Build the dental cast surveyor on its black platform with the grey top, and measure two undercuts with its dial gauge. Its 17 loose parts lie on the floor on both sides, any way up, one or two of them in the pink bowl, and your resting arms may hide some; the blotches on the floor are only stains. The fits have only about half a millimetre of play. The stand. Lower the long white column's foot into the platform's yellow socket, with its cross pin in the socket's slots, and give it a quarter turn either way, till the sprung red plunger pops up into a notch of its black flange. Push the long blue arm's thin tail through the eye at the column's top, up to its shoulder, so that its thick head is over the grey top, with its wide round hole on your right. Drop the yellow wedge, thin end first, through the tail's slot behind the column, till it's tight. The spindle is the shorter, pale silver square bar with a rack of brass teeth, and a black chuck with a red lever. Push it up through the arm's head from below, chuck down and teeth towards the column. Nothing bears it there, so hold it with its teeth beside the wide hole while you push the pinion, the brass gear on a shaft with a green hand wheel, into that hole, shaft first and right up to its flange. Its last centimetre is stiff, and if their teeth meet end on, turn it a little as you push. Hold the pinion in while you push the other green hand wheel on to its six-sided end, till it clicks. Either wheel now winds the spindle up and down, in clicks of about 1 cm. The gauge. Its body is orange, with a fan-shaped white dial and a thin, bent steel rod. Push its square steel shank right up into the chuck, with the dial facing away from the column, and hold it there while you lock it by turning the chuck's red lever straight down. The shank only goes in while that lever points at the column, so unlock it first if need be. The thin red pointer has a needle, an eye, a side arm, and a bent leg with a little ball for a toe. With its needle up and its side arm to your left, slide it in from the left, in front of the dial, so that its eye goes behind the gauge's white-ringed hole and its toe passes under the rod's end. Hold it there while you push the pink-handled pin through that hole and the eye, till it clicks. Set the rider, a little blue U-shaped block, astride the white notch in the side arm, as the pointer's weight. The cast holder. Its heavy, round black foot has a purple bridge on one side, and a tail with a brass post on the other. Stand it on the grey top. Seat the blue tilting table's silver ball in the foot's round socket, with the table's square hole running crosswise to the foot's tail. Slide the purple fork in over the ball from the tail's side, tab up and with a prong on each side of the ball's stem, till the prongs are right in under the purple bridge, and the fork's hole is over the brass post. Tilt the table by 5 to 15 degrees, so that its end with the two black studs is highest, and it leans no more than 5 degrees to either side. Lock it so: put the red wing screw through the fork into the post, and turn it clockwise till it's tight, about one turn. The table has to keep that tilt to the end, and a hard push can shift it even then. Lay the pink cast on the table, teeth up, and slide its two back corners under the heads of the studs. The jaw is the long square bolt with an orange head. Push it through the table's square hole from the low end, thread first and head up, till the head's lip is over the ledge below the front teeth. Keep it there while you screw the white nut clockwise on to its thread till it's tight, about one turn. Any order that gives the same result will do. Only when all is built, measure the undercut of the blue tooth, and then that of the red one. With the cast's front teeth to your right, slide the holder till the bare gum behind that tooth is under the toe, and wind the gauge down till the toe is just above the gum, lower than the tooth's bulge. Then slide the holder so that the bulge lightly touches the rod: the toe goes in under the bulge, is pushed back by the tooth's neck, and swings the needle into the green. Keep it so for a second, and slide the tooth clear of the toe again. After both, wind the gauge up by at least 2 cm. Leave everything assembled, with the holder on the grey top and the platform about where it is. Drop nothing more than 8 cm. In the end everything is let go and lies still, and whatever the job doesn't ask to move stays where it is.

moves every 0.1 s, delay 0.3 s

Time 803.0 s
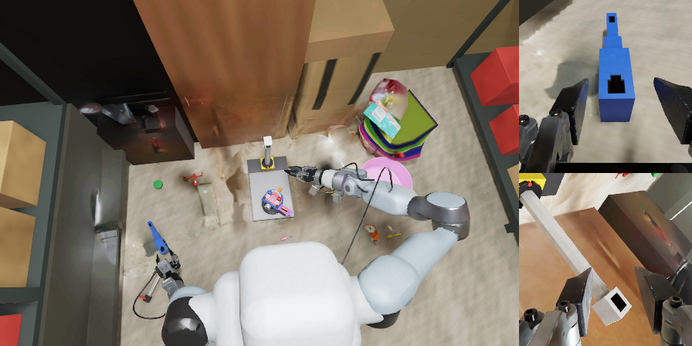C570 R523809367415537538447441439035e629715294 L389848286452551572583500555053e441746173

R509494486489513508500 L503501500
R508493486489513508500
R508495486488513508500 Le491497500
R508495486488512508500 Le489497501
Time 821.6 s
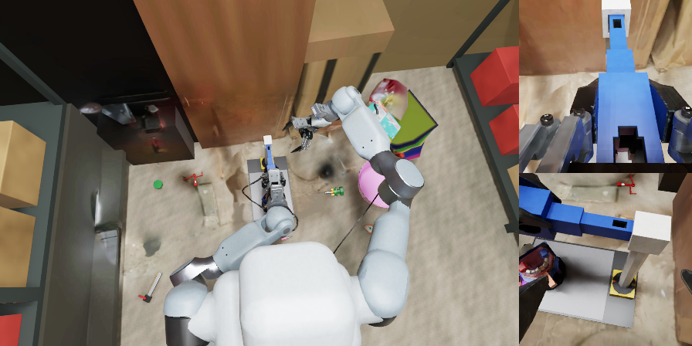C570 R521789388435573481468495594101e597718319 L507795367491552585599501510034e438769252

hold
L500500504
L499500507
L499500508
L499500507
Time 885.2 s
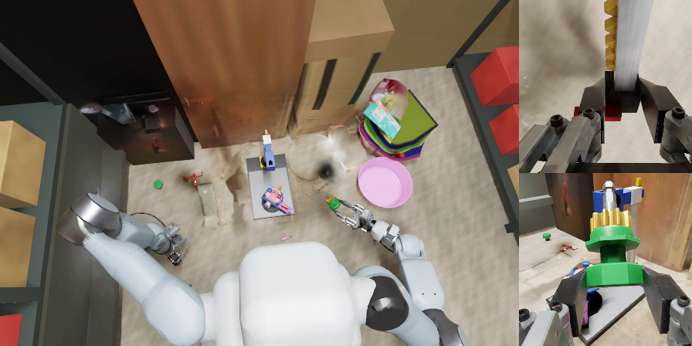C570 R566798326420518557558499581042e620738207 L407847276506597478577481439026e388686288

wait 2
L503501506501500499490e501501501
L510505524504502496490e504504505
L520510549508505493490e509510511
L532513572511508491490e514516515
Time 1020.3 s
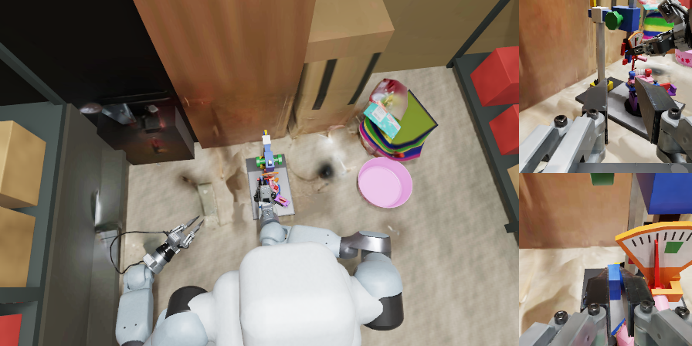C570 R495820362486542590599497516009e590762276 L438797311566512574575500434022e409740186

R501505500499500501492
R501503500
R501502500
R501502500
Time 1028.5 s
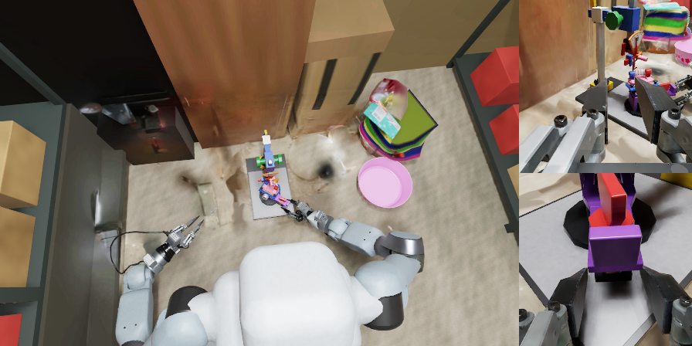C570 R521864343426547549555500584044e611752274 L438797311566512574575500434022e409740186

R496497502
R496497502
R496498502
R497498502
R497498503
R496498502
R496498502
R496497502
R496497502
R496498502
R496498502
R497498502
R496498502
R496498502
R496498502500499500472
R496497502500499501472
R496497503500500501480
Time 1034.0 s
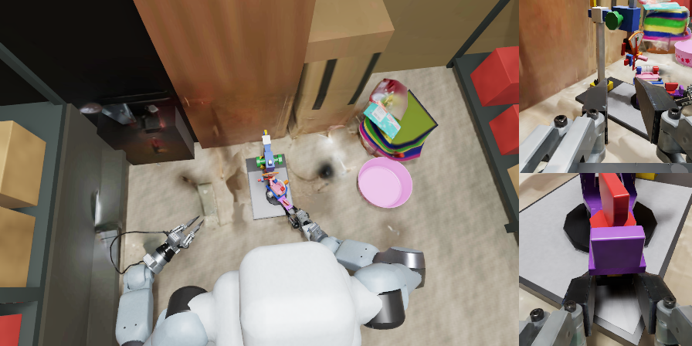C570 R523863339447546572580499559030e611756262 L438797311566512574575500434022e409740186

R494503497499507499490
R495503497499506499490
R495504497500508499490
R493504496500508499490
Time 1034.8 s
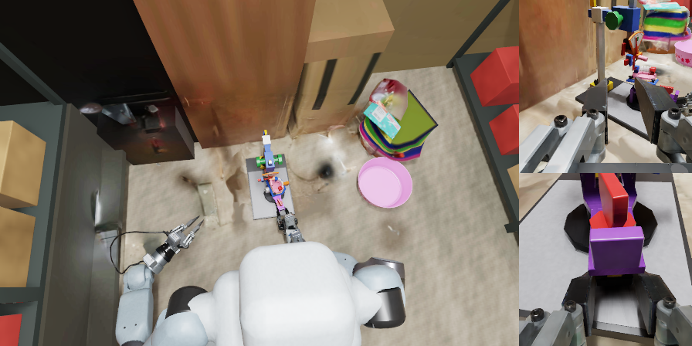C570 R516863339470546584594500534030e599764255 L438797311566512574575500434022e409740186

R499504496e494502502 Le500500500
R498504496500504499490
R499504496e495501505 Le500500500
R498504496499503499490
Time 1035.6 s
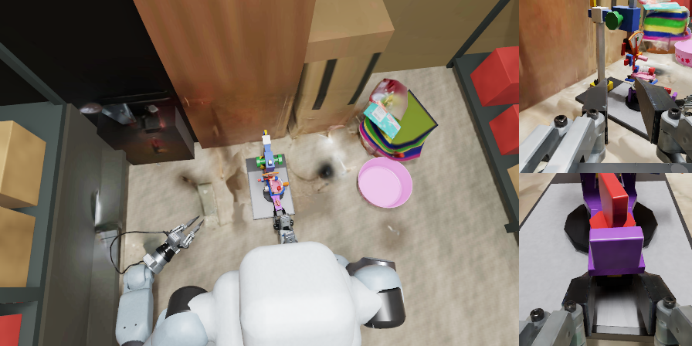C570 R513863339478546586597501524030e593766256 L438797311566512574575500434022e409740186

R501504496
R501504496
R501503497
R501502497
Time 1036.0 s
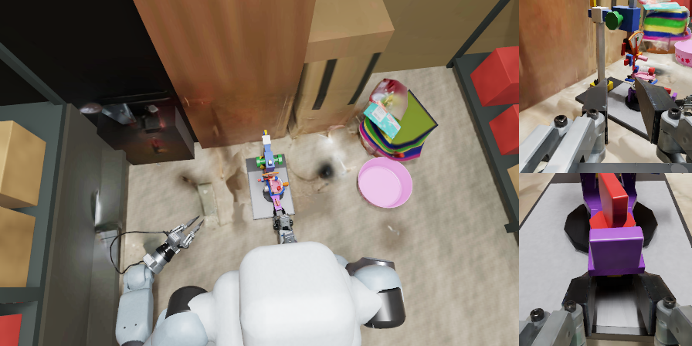C570 R513863339479546586597500524030e593767256 L438797311566512574575500434022e409740186

R501502498
R501502498
R501502497
R501502497
R501502498
R501502498
R501502498
R501502497
R501502497
R501502498 L510499511502503505539
R501502498 L520499522504505510539
R501502498 L520494524504505509528
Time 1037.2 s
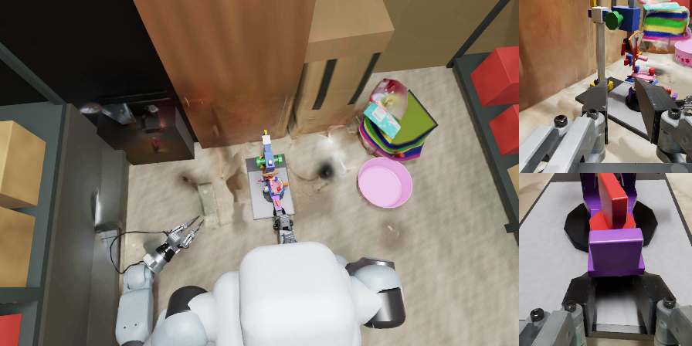C570 R513863339479546586597500524030e593767256 L438797311566512574575500434022e409740186

R501502498 L521494523504505509510
R501502498 L523496525504506511500e501512515
R501502498 L521493523504505509500e502511514
R501501498 L521492524505504509500
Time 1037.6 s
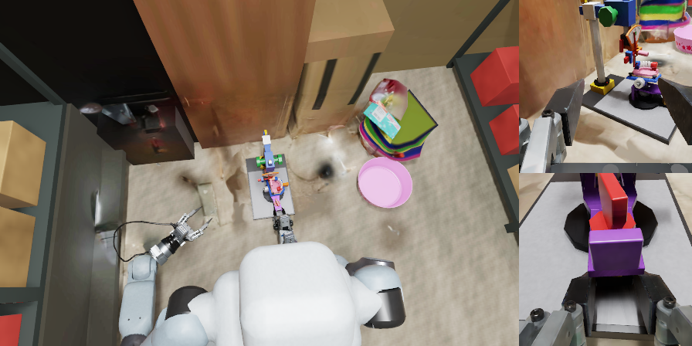C570 R513863339479546586597500524030e593767256 L444798317568518571570512430060e408743190

L524496525505506511500
L522494523504505508500
L520494524504505508500
L523496525504506511500
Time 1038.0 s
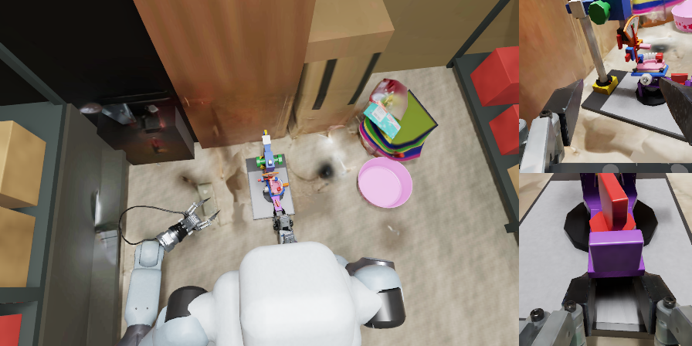C570 R513864339479546586597500524030e593767256 L452798326570526567561526425061e408747196

L520494523504505509500
L521493523504505509500e509516521
L523497525504505511500e514519525
L522492524505505508500
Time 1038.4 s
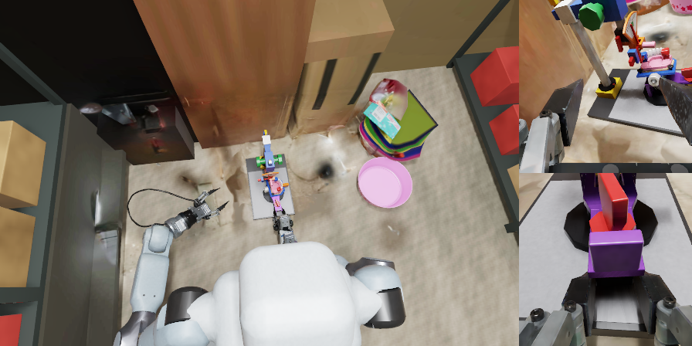C570 R513864338479546586597500524030e593767256 L461797336571532563551537423061e408751204

L521493523504505509500
L523497525504506511500e517517529
L523494522504506509500e524520525
L521493524504504508500
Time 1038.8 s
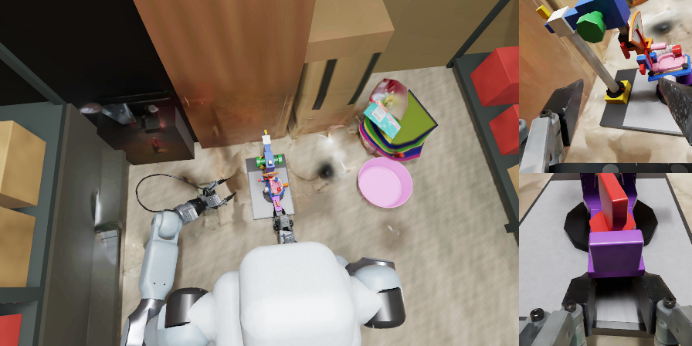C570 R513864338479547586597500524030e593767256 L468797345570540560540548422061e411757214

L519495524504504510500
L521495521503505508500e520512528
L513496512502503504500e526513516
L509496511502502503500
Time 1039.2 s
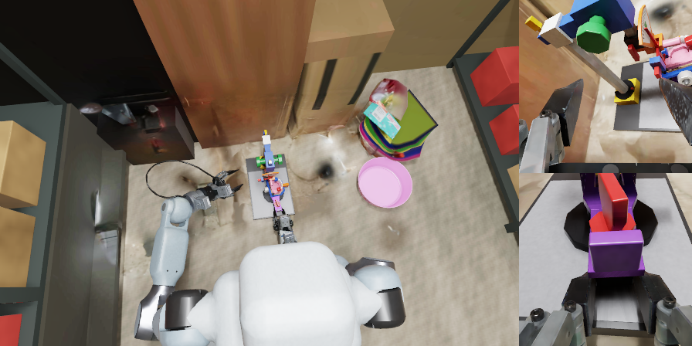C570 R513864338479547586597500524030e593767256 L476796354567547557526557422061e418762224

L506499511502502505500
L509498512502502505500e522509515
L509499509501502504500e528510512
L507496508
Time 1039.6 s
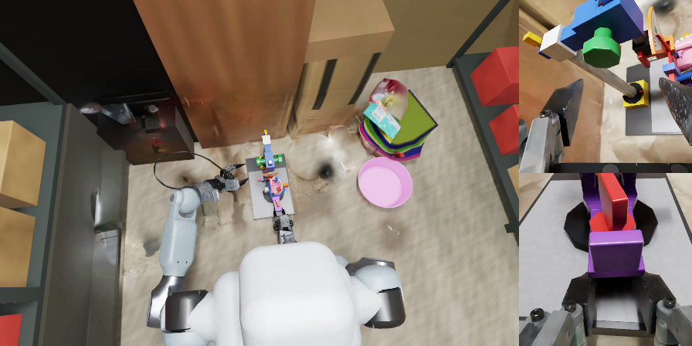C570 R513864338479547586597500524030e593767256 L482795359566551555518561423061e424766231

L503498508501501502500
L504500506501501503500
L506499506501502503500e516504508
L505499506501502503500e519505509
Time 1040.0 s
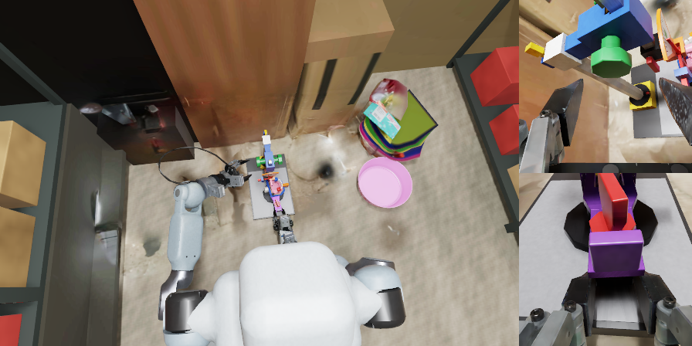C570 R513864338479547586597500524030e593767256 L485795363565553555513563423061e431769236

L503497505
L499499502
hold
hold
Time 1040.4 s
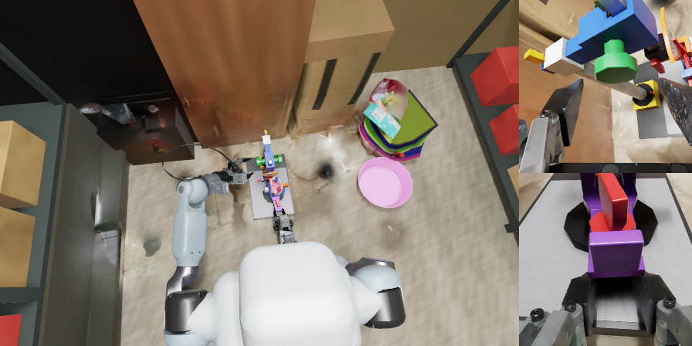C570 R513864338479547586597500524030e593767256 L487795365564555554509564424061e435770239

hold
L505505505500499499500
L509509509
L511510508
L508507508
L507506507
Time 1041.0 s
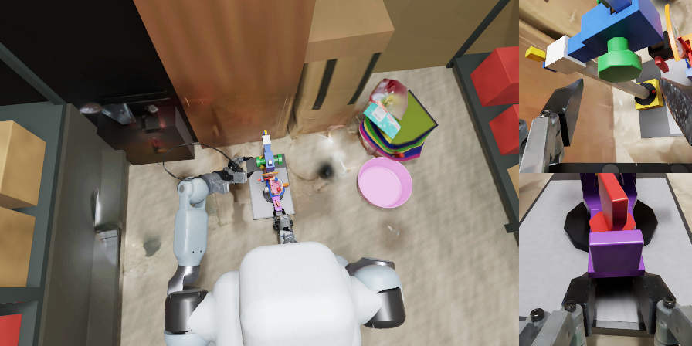C570 R513864338479547586597500524030e593767256 L488796366564555554510564424061e437770240

L507505505e510502503
L505503503e510502501
L504502503
L503503504
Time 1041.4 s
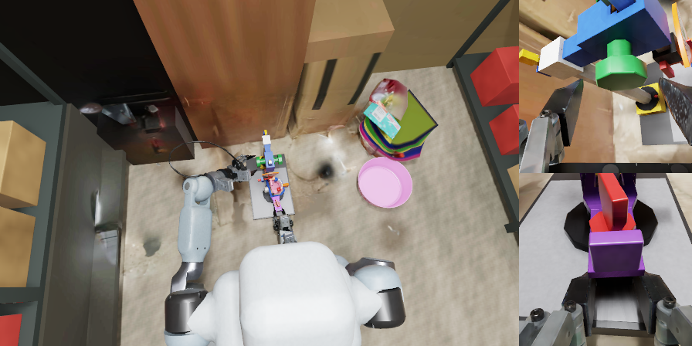C570 R513864338479547586597500524030e593767256 L491799369564555554510564424061e439770242

L505504505
L506504504
L503502503
hold
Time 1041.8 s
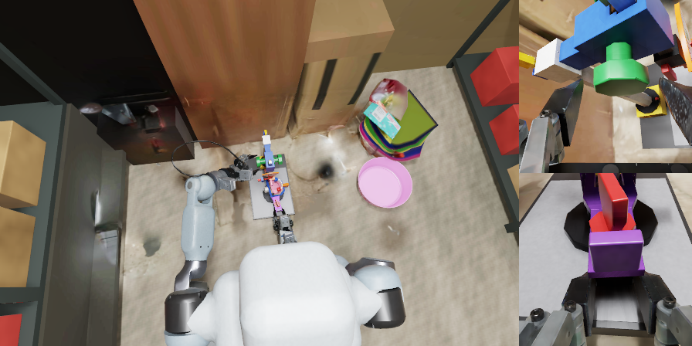C570 R513864338479547586597500524030e593767256 L492800370564555554510564424061e442771243

hold
hold
hold
L501499500501500500466
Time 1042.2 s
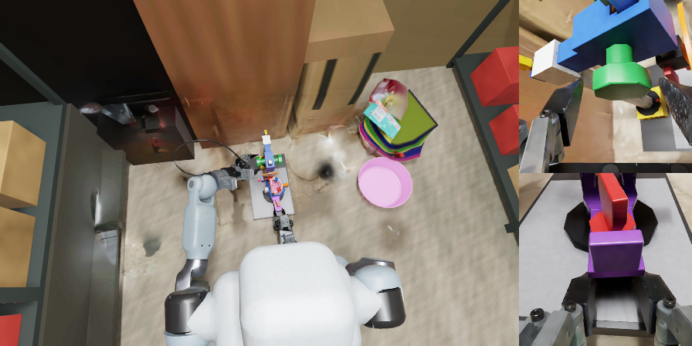C570 R513864338479547586597500524030e593767256 L493801371564555554510564424061e442771244

L501500500501500500466
L500501499500500500476
L500500499500500500487
L500500499500500500487
L500500499500500500487
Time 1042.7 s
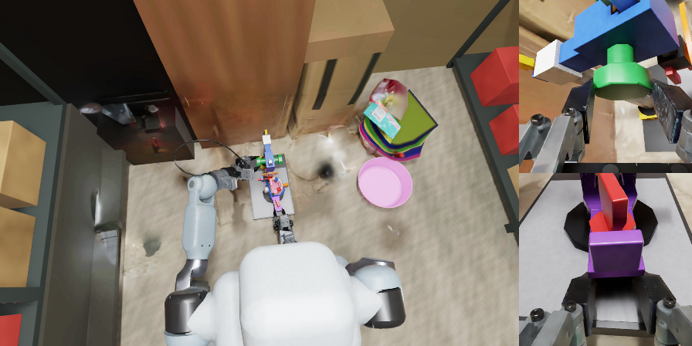C570 R513864338479547586597500524030e593767256 L493801372564554555510565424042e442771244

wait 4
L500500500505500500490
L500499501510500501490
L500500499512500502490
L500500499512500502490
L501500499512500501490
L501500499512500501490
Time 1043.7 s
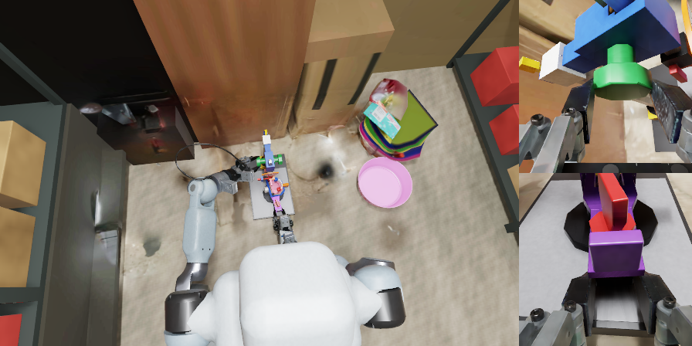C570 R513864338479547586597500524030e593767256 L493801372563550560509572431042e442771240

L501500499511500501490
L500500499511499501490
L500500499512499501490
L501501499512500501490
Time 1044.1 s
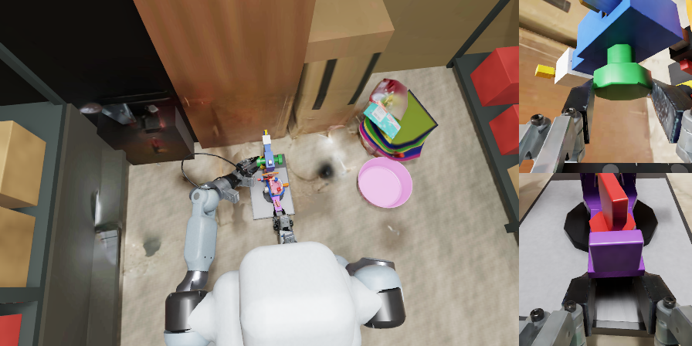C570 R513864338479547586597500524030e593767256 L493801372562539568507583445042e442771234

L501501499511500501490
L501501499511500501490e492498495
L501500499511500501490e492498496
L501501499511500501490
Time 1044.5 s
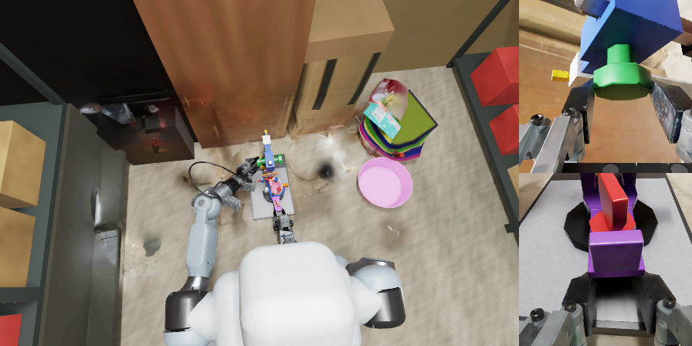C570 R513864338479547586597500524030e593767256 L493801372560528575505592461042e442771229

L500501500512500501490
L500501500512500501490
L501501500511500501490
L501501500511500502490
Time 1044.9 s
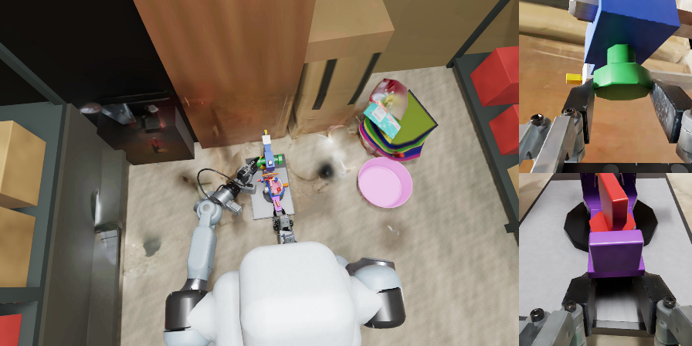C570 R513864338479547586597500524030e593767256 L493801372560516579503597478042e440771227

L501500500512500502490e509502504
L501500500512500501490e513503505
L500501500511500500490
L500501500511500501490
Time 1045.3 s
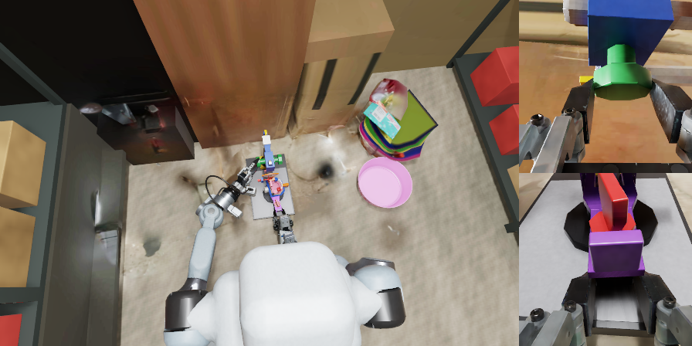C570 R513864338479547586597500524030e593767256 L493801372559502581499600498042e439771228

L501501500511500501490e511502511
L501501500512500501490e516503512
L500501501511500500490
L500501500511500501490
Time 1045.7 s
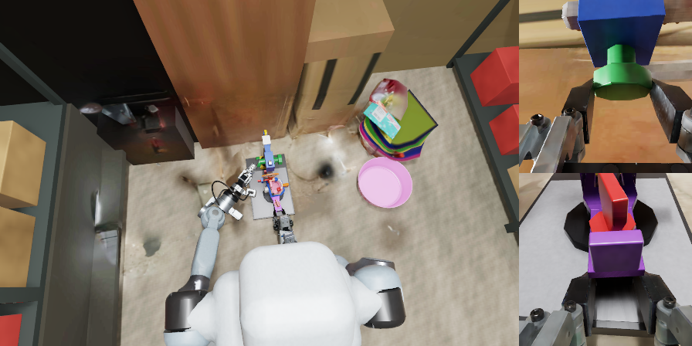C570 R513864338479547586597500524030e593767256 L493801372559491580498599513042e442771231

L501501500512500501490
L501501500512500501490e515501520
L501502501506500501490e516501512
hold
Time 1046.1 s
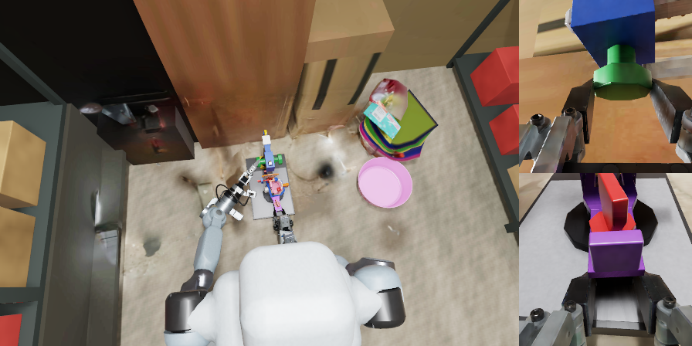C570 R513864338479547586597500524030e593767256 L493801372559478578496595530042e445772236

hold
hold
hold
L500500500500500500515
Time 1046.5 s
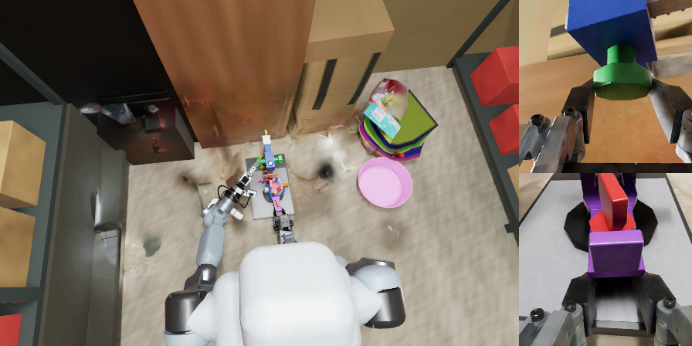C570 R513864338479547586597500524030e593767256 L493802373559472576495592538042e448772240

L500500500500501500515
L500500500500500500512
hold
hold
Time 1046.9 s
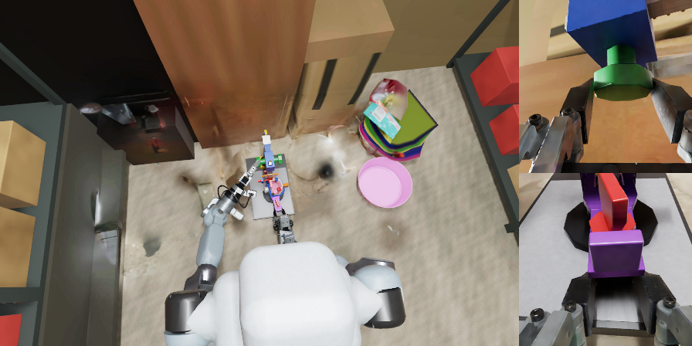C570 R513864338479547586597500524030e593767256 L493802373559472576495592538048e448772240

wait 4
L495503494
L490505487
L485510478498500501500
L484513472497500502500e500500473
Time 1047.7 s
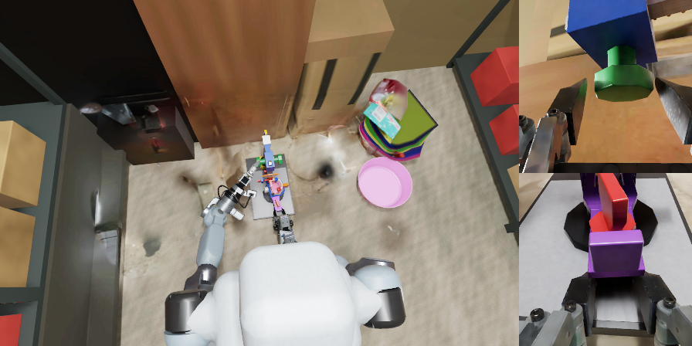C570 R513864338479547586597500524030e593767256 L493802372559472576495592538055e448772240

L489511478497500501500e504500479
L498513480493498503500
L507517477488498507500
L507510481492500504500
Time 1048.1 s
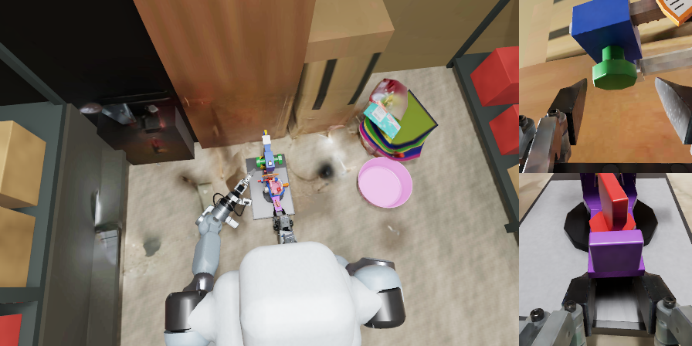C570 R513864338479547586597500524030e593767256 L487807363560476577493594534055e447772230

L506507484494500503500
L506511485492499505500
L508513481491499505500
L505505489496500502500
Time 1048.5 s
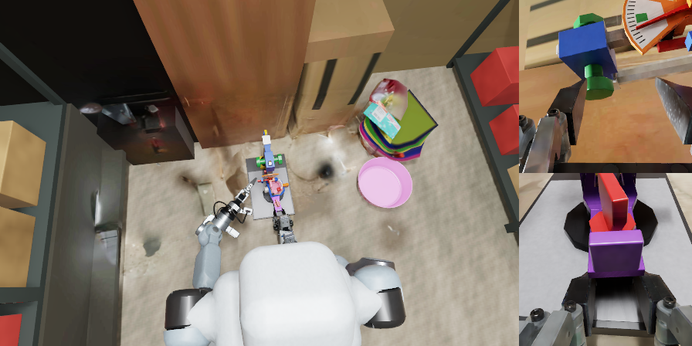C570 R513864338479547586597500524030e593767256 L489812356559490580486596523055e449771220

L504503492497500502500e495497489
L504506492496499503500e494496488
L505506490496500503500
L505504492497500502500
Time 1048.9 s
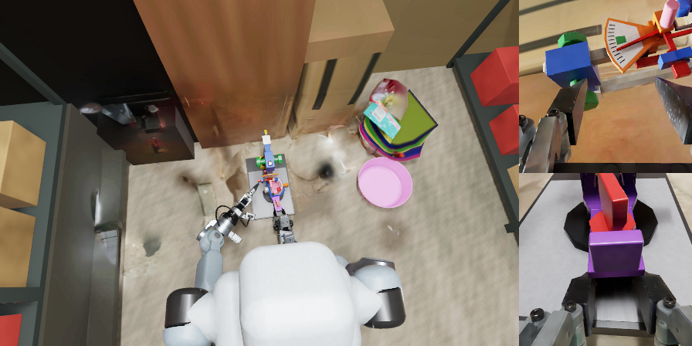C570 R513864338479547586597500524030e593767256 L491816351559501581481597513055e451770213

L503503493497500501500
L504504493497500501500
L503504494497500501500
L503504495497500501500e496498494
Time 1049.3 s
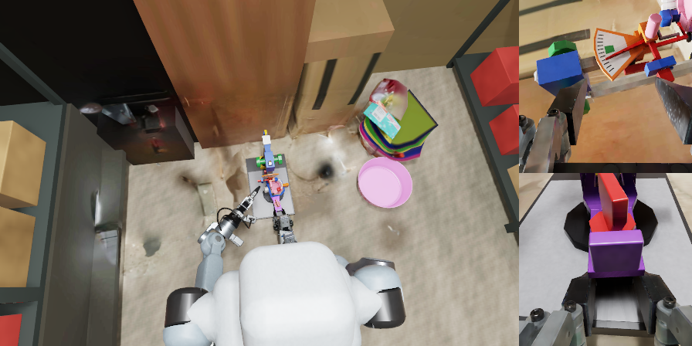C570 R513864338479547586597500524030e593767256 L492819348558507581477597507055e450769209

L502502496e494498496
L502500497
hold
hold
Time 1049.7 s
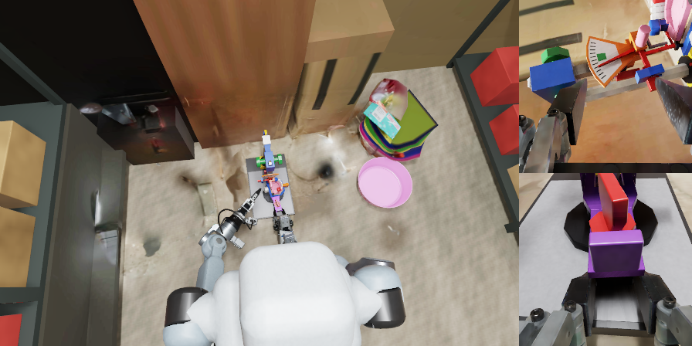C570 R513864338479547586597500524030e593767256 L493820345557512581475597503055e450768206

hold
Re500499505 Le500500500
R497500499
R497500499e497500506 Le500500500
R495500498500501500490
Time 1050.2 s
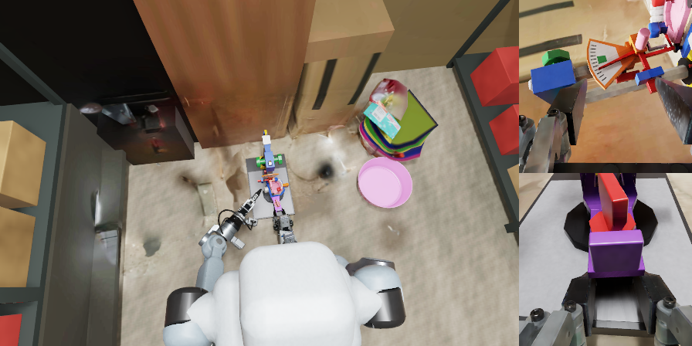C570 R513864338479547586597500524030e593767256 L493820345557512581475597503055e449768206

R495500499e495501507 Le500500500
R494500498
R494500499e496500507 Le500500500
R492500498500501500490
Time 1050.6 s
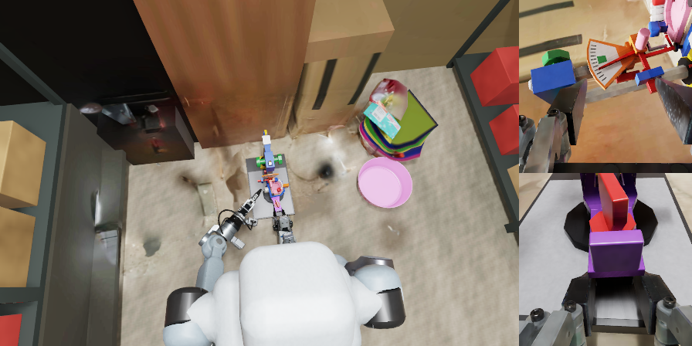C570 R513864338480547586597500523030e592767257 L493820345557512581475597503055e449768206

R492500498e494501505 Le500500500
R490500497
R491500497e495500507 Le500500500
R490500497500500501490
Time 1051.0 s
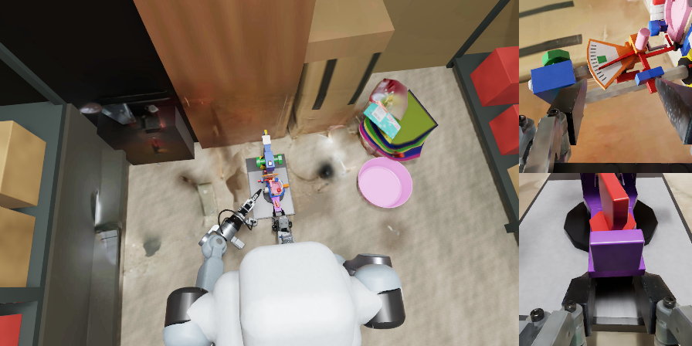C570 R513864337482546587598499521030e591767259 L493820345557512581475597503055e449768206

R491500497
R491500497
R492500497
R492500497
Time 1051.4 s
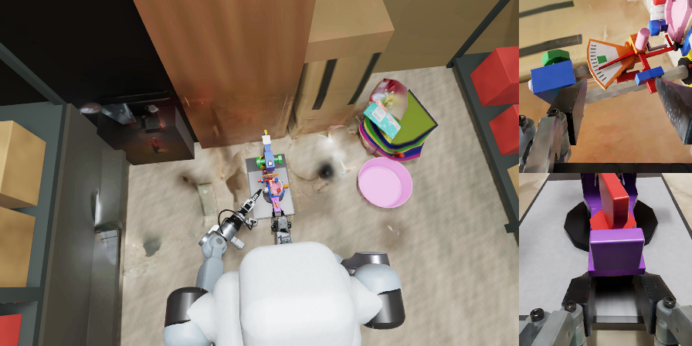C570 R512864337484546587598499519030e590767261 L493820345557512581475597503055e449768206

R492500497
R492500497
R492500497
R492500497
R492500497
R492500497
R492500497
R492500497
R492500497
R490500497
R487500497500498501490
R485500497500497501490
R484500497499497500490
R484500497499497500490
R484499497
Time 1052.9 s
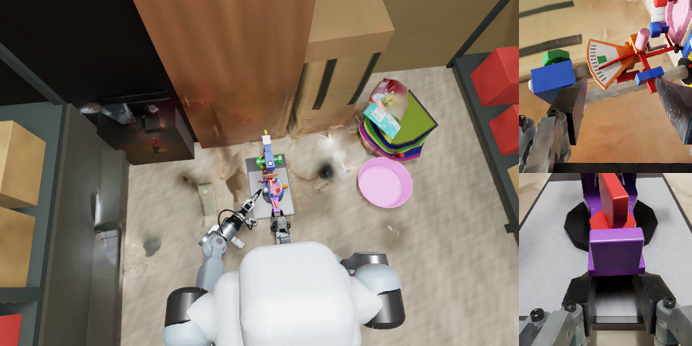C570 R511864337483546587598499519030e589767261 L493820345557512581475597503055e449768206

R485499497e494503496
R487499497e495501501 Le500500500
R488499498
R490499498
